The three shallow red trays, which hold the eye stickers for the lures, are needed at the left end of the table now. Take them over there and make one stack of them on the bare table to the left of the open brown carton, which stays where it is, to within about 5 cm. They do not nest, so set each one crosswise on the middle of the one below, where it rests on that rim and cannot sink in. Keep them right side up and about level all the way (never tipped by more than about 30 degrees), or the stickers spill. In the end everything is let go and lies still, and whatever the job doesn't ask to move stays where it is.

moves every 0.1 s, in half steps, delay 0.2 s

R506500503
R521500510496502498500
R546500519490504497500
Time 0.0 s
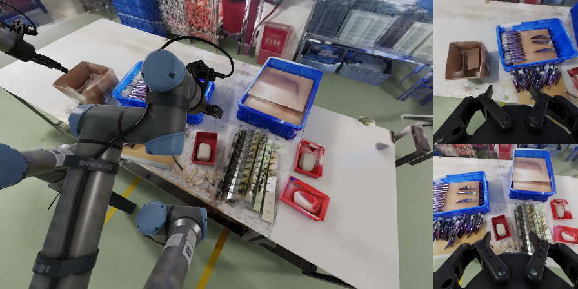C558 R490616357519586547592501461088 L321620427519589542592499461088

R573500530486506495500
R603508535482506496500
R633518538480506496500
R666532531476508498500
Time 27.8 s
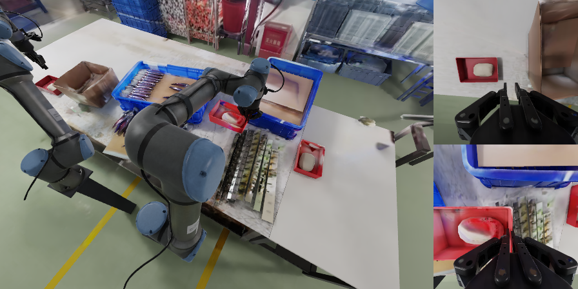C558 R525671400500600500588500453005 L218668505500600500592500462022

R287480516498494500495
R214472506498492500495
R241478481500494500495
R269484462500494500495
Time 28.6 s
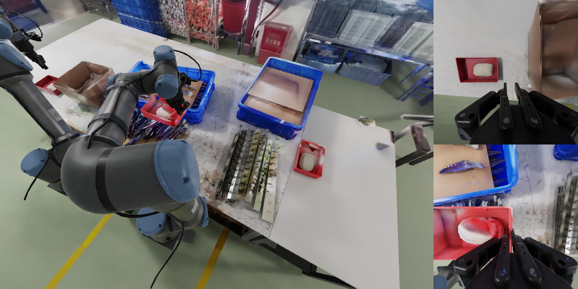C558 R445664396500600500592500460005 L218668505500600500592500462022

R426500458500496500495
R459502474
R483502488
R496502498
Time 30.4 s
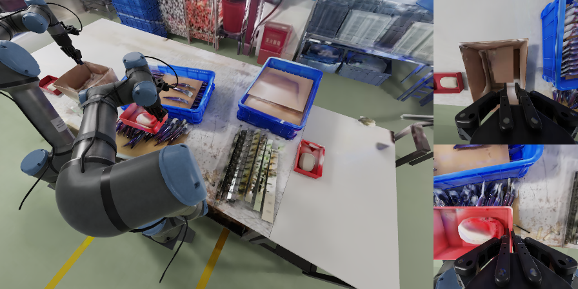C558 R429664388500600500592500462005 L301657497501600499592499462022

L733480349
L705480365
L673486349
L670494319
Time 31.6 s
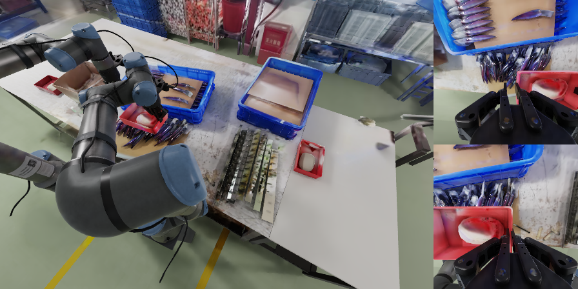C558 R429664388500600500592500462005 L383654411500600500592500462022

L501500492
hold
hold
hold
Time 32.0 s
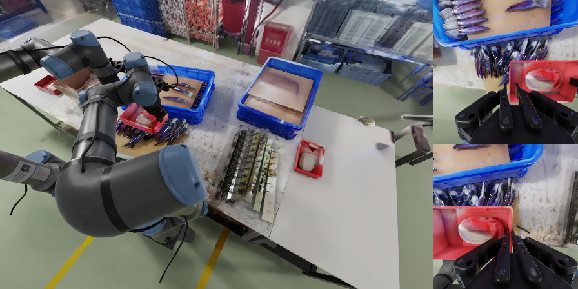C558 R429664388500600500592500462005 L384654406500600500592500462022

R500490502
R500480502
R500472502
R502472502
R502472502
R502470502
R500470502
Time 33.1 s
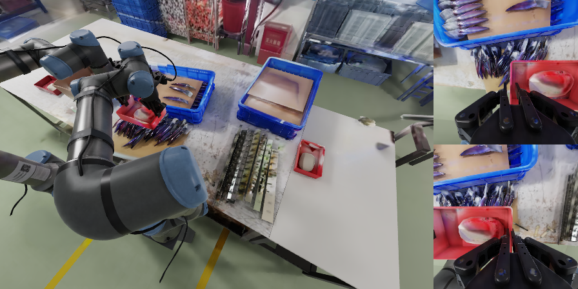C558 R429654388500600500592500462005 L384654406500600500592500462022

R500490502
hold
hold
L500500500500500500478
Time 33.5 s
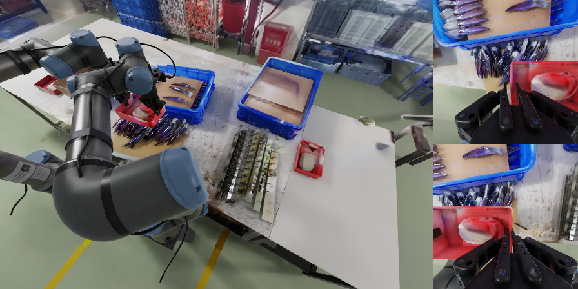C558 R429652388500600500592500462005 L384654406500600500592500462022

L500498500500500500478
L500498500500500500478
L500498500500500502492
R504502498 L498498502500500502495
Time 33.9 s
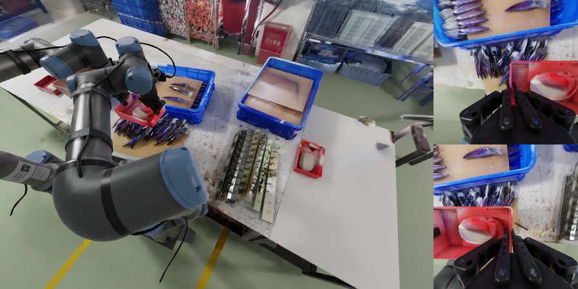C558 R429651388500600500592500462005 L384654406501600500592499462005

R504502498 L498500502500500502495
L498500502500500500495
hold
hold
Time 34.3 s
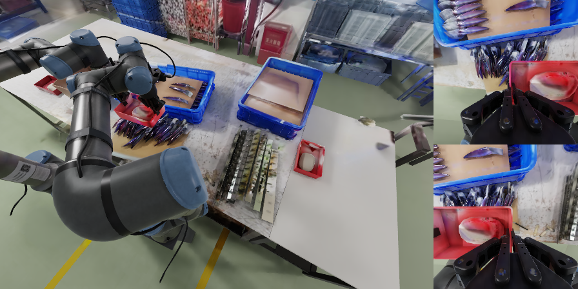C558 R429651388500600500592500462005 L384654406500600500592500461005

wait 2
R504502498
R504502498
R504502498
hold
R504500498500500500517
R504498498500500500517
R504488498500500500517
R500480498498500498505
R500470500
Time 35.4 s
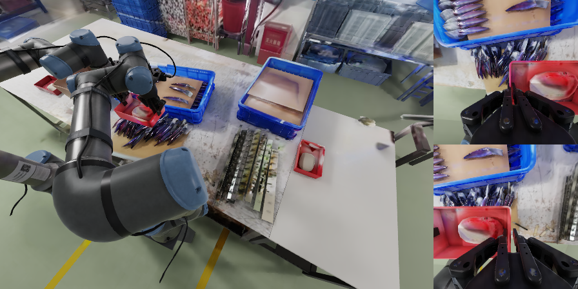C558 R429651388500600500592500462022 L384654407500600500592500462005

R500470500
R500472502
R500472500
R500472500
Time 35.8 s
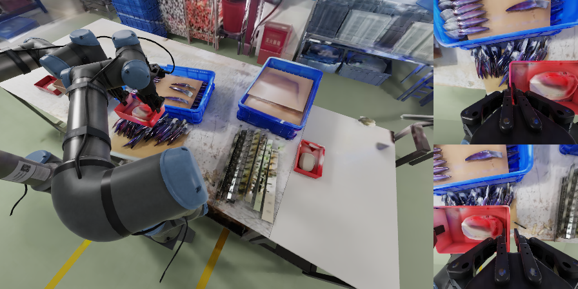C558 R429645388500600500592499462022 L384654406500600500592500462005

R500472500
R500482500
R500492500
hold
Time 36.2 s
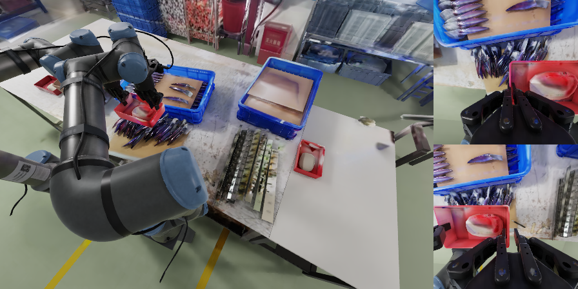C558 R429641388500600500592499462022 L384654406500600500592500462005

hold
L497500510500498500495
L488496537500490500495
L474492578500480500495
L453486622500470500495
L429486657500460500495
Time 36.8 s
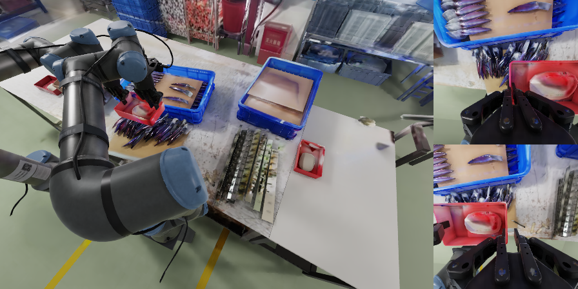C558 R429641388501600500592499462022 L382653412500600500594500467005

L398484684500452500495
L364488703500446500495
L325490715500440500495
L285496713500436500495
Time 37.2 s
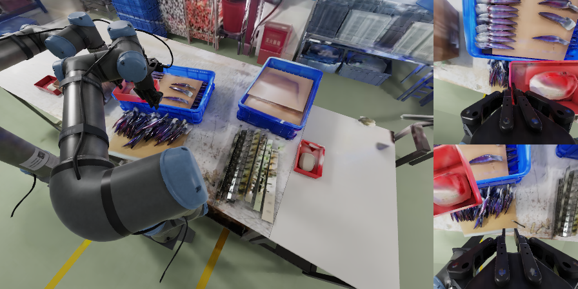C558 R429641388501600500592499462022 L364651444500600500600500495005

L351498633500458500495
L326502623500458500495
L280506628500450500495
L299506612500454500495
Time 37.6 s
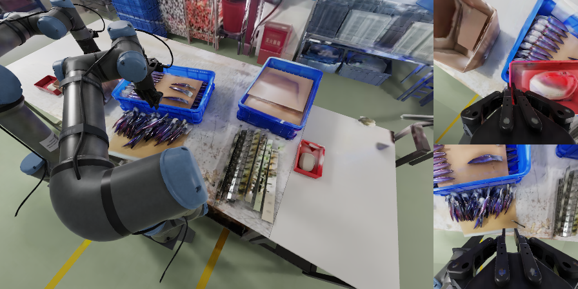C558 R429641388501600500592499462022 L335650473500600500597500525005

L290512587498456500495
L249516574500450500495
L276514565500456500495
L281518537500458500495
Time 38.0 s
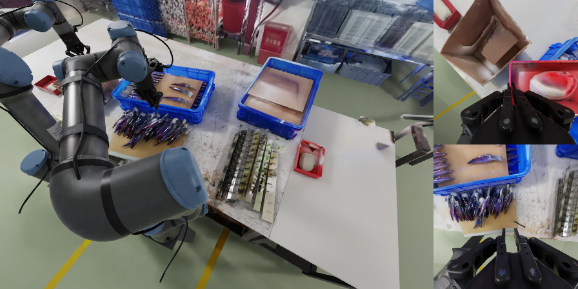C558 R429641388501600500592499462022 L289652494500600500583500556005

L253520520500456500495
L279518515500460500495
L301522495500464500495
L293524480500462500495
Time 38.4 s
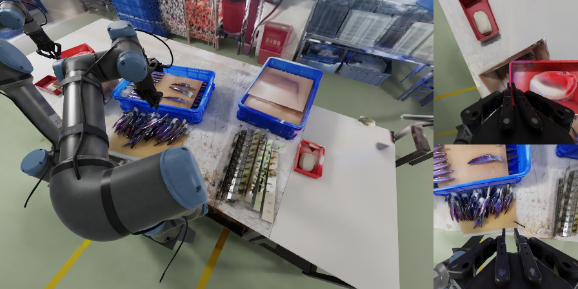C558 R429641388501600500592499462022 L246655498500600500565500576005

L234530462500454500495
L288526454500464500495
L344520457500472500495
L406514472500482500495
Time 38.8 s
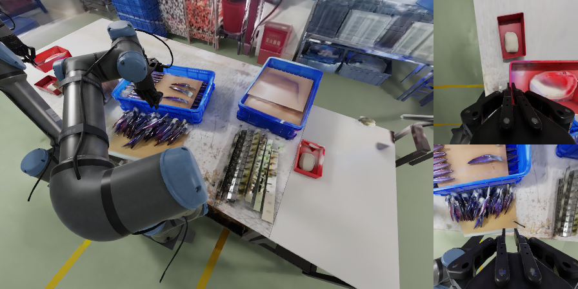C558 R429641388501600500592499462022 L208659493500600500545500589005

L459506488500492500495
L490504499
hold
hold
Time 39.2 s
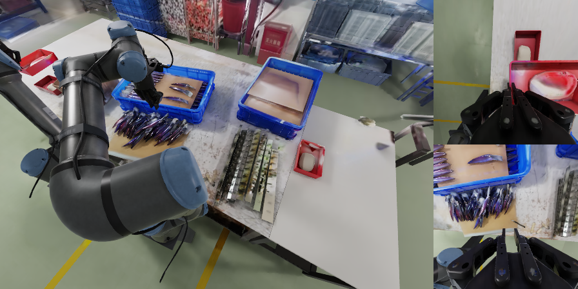C558 R429641388501600500592499462022 L196661489500600500538500592005

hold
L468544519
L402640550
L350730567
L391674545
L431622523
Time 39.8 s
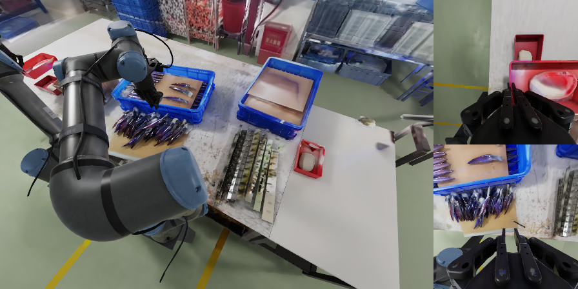C558 R429641388501600500592499462022 L182682496500600500538500592005

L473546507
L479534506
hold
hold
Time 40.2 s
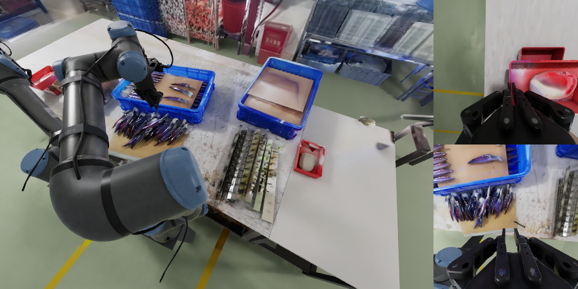C558 R429641388501600500592499462022 L173698499500600500538500592005

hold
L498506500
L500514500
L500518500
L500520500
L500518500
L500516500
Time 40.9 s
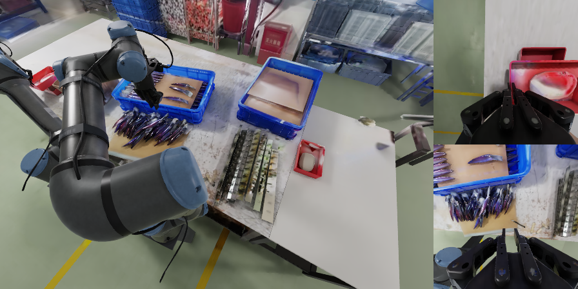C558 R429641388501600500592499462022 L173699500500600500538500592005

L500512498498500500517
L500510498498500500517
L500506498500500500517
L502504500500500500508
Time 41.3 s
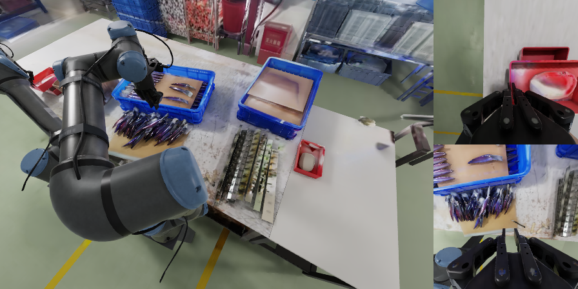C558 R429641388501600500592499462022 L173701499500600500538500592014

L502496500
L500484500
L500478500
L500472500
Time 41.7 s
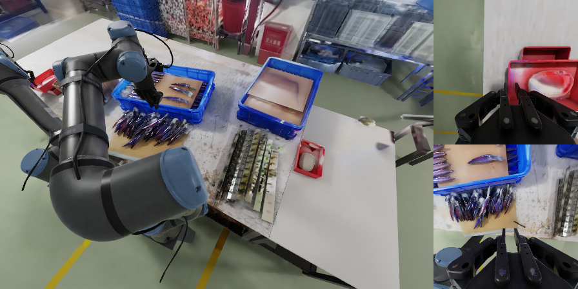C558 R429641388501600500592499462022 L173701499500600500538500592022

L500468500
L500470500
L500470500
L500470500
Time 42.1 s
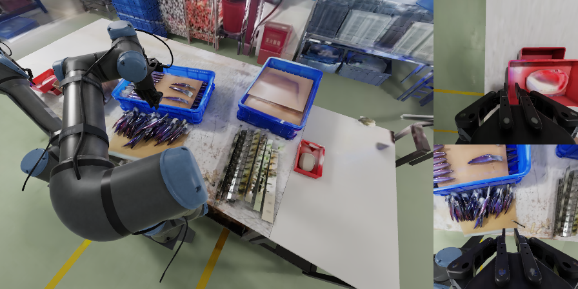C558 R429641388501600500592499462022 L173697499500600500538500592022

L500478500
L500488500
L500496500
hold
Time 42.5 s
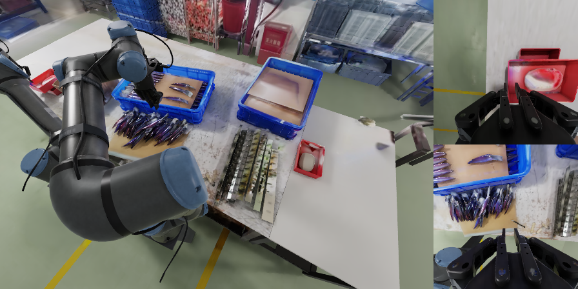C558 R429641388501600500592499462022 L173693499500600500538500592022

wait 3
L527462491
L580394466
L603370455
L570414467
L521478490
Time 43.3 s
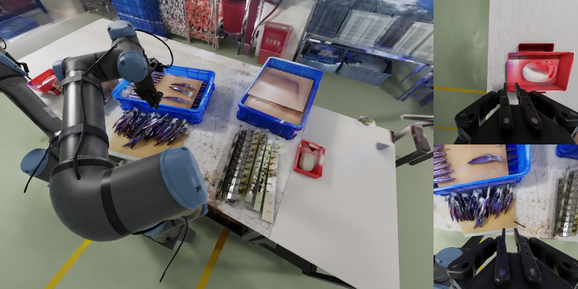C558 R429641388501600500592499462022 L184678495500600500538500592022

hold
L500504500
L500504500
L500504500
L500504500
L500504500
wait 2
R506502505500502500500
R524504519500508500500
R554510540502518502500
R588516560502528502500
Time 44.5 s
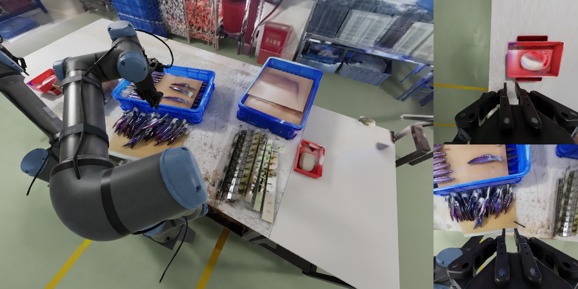C558 R431641389501600499592499461022 L187675493500600500538500592022

R621524573500538500500
R656532581500546500500
R693542579500552500500
R730552568500556500500
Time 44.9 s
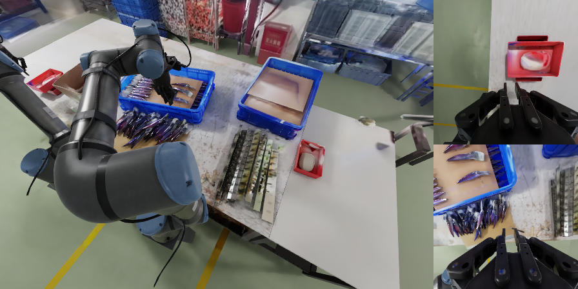C558 R451645401500600500581500441022 L187675493500600500538500592022

R760562551500560500500
R791574524500564500500
R815584491500568500500
R703556483500544500500
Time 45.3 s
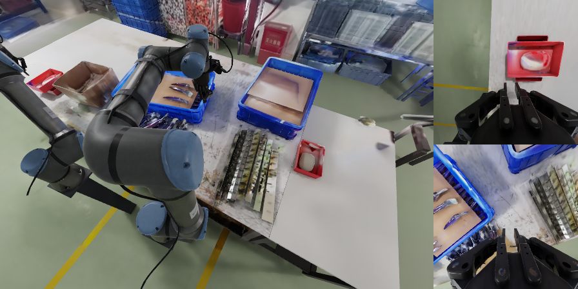C558 R497656411500600500554500416022 L187675493500600500538500592022

R709562460500544500500
R739576426500548500500
R712568430500542500500
R698570410500540500500
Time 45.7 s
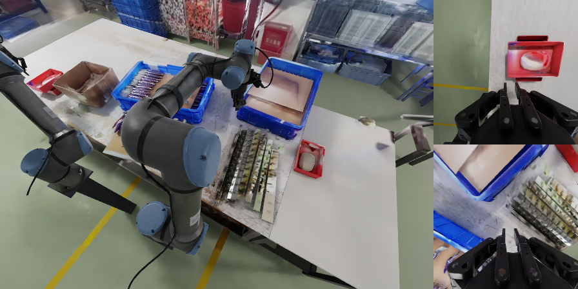C558 R542669404500600500523500403022 L187675493500600500538500592022

R716578378500546500500
R689570387500542500500
R664570376500538500500
R666576353500540500500
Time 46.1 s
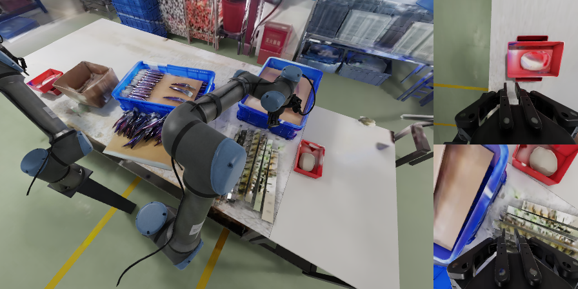C558 R580683384500600500496500400022 L187675493500600500538500592022

R647566367500534500500
R616560375500530500500
R608560369500528500500
R630574333500536500500
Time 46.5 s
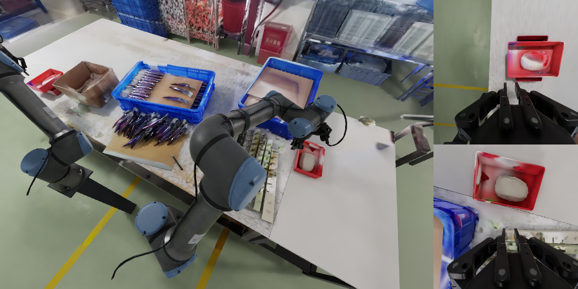C558 R603693364500600500477500403022 L187675493500600500538500592022

R588556372500526500500
R551536421500516500500
R522516466500506500500
R507504491
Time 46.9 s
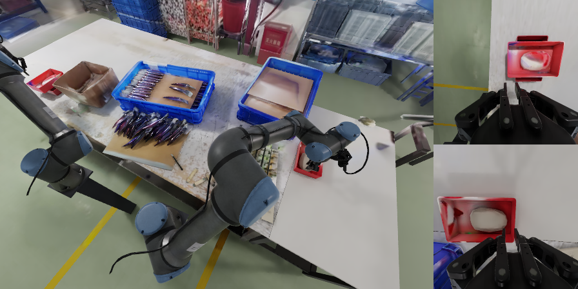C558 R622705338500600500460500409022 L187675493500600500538500592022

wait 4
R500508498
R500516496
R501524494
R500528496
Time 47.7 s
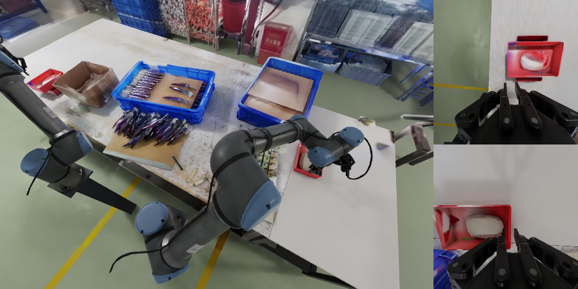C558 R623706337500600500459500409022 L187675493500600500538500592022

R500528498
R498526500
R498518500
R498516500
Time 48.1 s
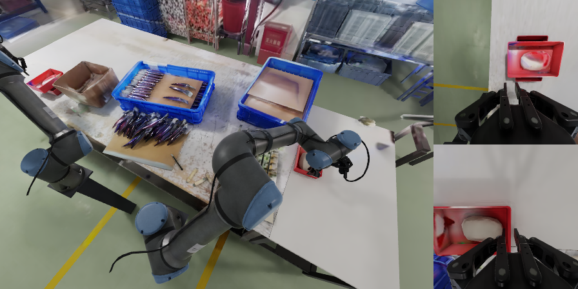C558 R623710337500600500459500409022 L187675493500600500538500592022

R500516500
R498514500
R498512500
R498510500
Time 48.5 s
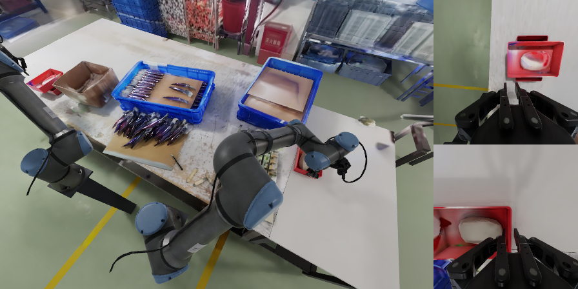C558 R623713337500600500459500409022 L187675493500600500538500592022

R500508500500500500478
R498508500500500500478
R498504500500500500480
R498504498500500500495
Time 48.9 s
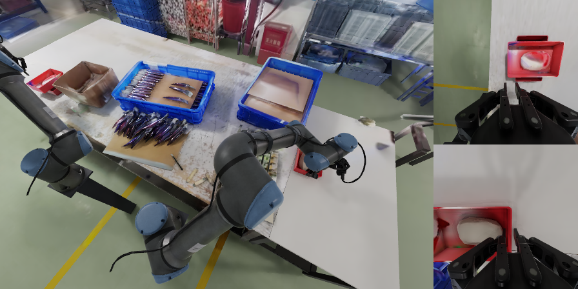C558 R623714337500600500459500409005 L187675493500600500538500592022

R498498498498500502495
R498494500498500502495
R498486500
R500480502
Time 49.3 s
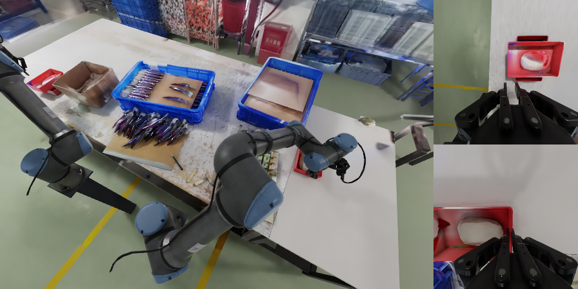C558 R623714336500600500459499409005 L187675493500600500538500592022

R500474502
R502470502
R500478502
R500486502
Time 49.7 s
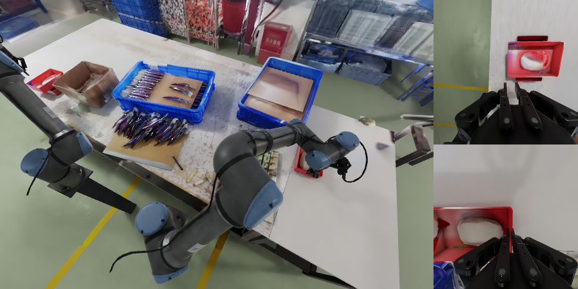C558 R622711336499600499459499409005 L187675493500600500538500592022

R500494502
R500496500
R500496500
R500496500
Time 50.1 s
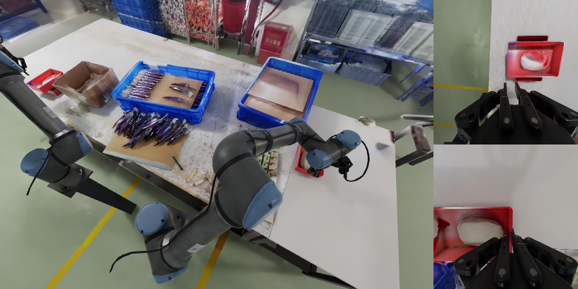C558 R623709336499600499459499409005 L187675493500600500538500592022

R500496500
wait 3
R499458494
R495370475
R486290456
R482302456
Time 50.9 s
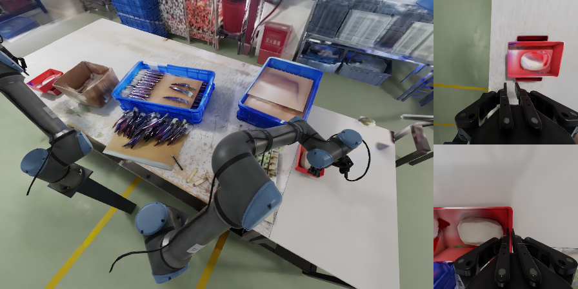C558 R622701335499600499459499409005 L187675493500600500538500592022

R486394476
R497472494
hold
hold
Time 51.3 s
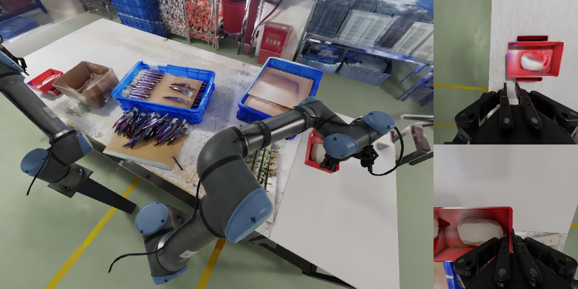C558 R620676329500600499459499409005 L187675493500600500538500592022

hold
R495500512
R473494543500492500495
R442486592500482500495
R403474639502470500495
R367468673502464500495
R327466695500456500495
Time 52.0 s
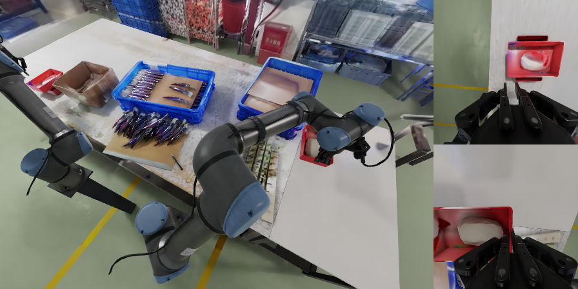C558 R611674343499600499468499405005 L187675493500600500538500592022

R292464703500448498495
R256462696500442498495
R334476621500462500495
R316478609500460500495
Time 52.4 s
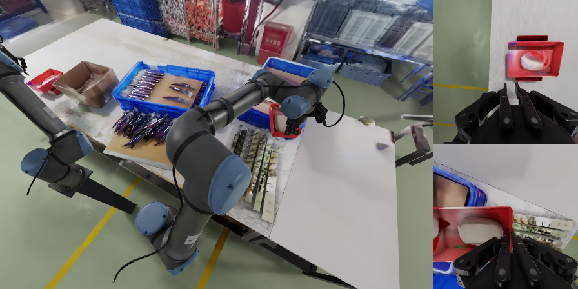C558 R575668379500600500499500400005 L187675493500600500538500592022

R276480605500452500495
R299480594500458500495
R298482567500458500495
R267486554500452500495
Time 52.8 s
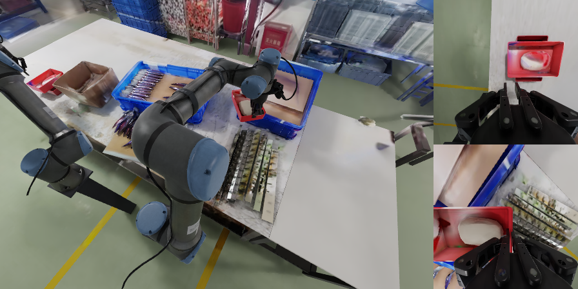C558 R537664399500600500527500404005 L187675493500600500538500592022

R292488545500456500495
R305490520500458500495
R283496499500452500495
R214496484500434500495
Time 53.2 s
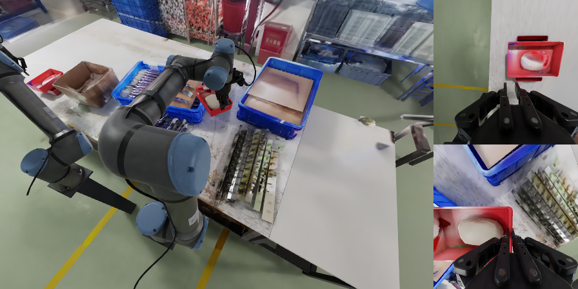C558 R505662406500600499549499413005 L187675493500600500538500592022

R247502459500440500495
R279506445500444500495
R312508434500450500495
R348510434500456500495
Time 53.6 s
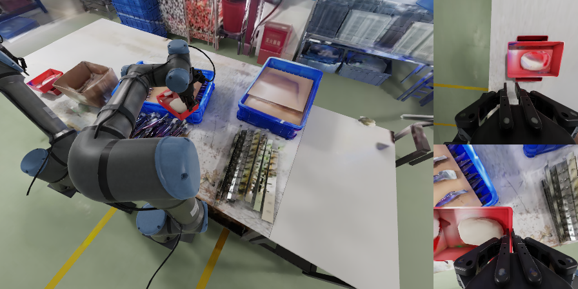C558 R455662400500600500579499439005 L187675493500600500538500592022

R383510442500466500495
R416510453500474502495
R451506471500484502495
R479504486500492500495
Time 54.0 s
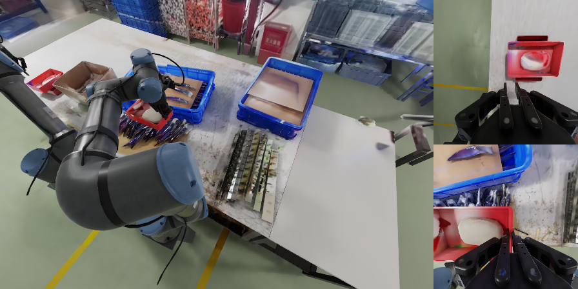C558 R432663390500600500591499459005 L187675493500600500538500592022

R494502497
hold
hold
hold
